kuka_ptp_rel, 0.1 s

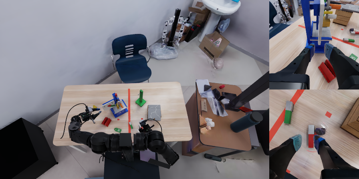R joints -23 33 -27 103 17 -3 -26, 201 -103 63, 56 31 -77, 50 -87 1, 22. L joints -44 -57 89 39 -23 -44 -71, 315 238 181, 48 -84 -25, -87 -49 -3, 18. Camera -178 -35 1368, 50 -1 -87, -3 -100 0

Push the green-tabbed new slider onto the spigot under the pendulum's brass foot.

R: PTP_REL {A1 0.24, A2 -3.77, A3 -1.65, A4 -2.29, A5 -2.40, A6 -2.49, A7 2.52}
R: GRIP(28.2)
